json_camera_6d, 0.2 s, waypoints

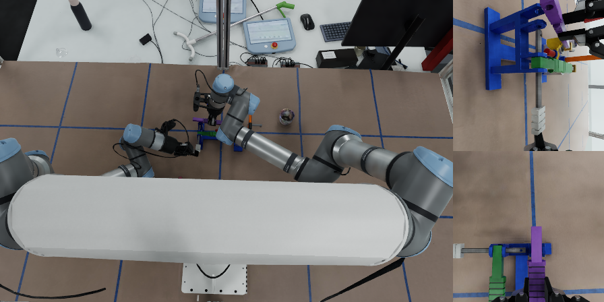R -73 -141 1565, -20 38 91, 5 -92 39, 23. L -138 11 1521, 81 27 52, 59 -29 -75, 0. Camera 1505, 1 -40 -92
{"right": {"position": [-0.073, -0.141, 1.565], "rotation": [-0.979, -0.121, -0.162, 0.049, -0.918, 0.393], "gripper": 0.023}, "left": {"position": [-0.138, 0.011, 1.521], "rotation": [0.052, -0.916, 0.398, 0.589, -0.294, -0.753], "gripper": 0.000}}

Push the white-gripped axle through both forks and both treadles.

{"right": {"position": [-0.065, -0.141, 1.569], "rotation": [-0.979, -0.116, -0.168, 0.042, -0.921, 0.388], "gripper": 0.000}, "left": {"position": [-0.138, 0.010, 1.521], "rotation": [0.053, -0.915, 0.399, 0.582, -0.296, -0.758], "gripper": 0.000}}
